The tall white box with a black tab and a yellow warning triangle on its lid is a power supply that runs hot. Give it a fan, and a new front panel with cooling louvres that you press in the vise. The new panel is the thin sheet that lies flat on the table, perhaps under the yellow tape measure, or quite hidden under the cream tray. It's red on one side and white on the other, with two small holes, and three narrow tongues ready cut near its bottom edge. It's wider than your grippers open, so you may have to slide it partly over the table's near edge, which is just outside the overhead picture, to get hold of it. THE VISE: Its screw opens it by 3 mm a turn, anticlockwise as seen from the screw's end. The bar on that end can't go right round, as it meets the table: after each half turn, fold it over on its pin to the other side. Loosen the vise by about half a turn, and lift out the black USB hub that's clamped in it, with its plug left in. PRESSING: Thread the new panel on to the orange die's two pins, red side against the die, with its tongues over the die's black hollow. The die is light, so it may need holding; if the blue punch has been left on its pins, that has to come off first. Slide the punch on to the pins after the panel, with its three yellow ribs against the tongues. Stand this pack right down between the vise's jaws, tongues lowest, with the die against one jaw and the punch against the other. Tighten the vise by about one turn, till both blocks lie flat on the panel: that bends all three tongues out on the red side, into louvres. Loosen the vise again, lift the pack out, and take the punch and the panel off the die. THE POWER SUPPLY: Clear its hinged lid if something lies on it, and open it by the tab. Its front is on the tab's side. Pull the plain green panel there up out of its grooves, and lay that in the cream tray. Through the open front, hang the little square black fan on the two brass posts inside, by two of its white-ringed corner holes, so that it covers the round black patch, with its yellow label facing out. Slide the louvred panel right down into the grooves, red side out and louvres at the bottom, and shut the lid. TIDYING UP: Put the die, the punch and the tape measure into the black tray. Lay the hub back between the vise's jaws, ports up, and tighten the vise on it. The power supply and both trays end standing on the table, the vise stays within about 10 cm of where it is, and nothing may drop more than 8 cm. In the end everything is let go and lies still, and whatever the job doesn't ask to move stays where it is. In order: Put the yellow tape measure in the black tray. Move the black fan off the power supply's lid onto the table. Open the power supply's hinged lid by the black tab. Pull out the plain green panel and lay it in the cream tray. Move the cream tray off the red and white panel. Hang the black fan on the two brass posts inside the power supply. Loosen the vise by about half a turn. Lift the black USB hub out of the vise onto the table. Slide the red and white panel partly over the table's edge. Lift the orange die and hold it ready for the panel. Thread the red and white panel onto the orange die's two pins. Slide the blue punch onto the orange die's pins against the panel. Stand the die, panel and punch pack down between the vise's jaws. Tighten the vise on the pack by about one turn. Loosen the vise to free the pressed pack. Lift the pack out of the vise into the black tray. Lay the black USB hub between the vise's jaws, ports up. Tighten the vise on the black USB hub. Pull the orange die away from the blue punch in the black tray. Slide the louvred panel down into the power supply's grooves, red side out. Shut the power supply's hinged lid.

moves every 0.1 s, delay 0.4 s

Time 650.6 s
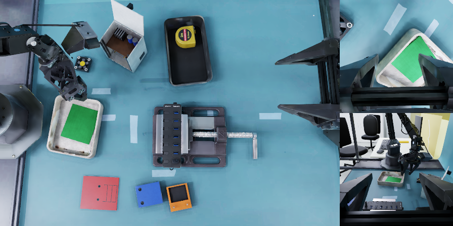C578 R544615286400498500500496600070 L437683306520596480560471425059

L494503515486457503500
L494502516486457503500
L494502516486457503500
L494502517485457503500
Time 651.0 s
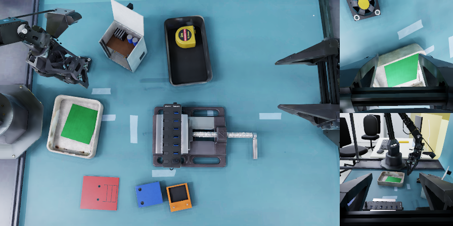C578 R544615286400498500500496600070 L434683312528594480590467473059

L493503517484457503500
L493503518484457502500
L492503519484458501500
L492503520483458501500
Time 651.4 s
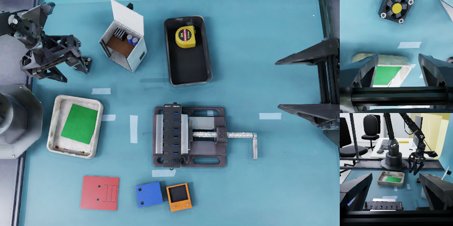C578 R544615286400498500500496600070 L431683317536592482591471530059

L490503523483458501500
L490503525483458500500
L493502518489473500500
L497500511496489500500
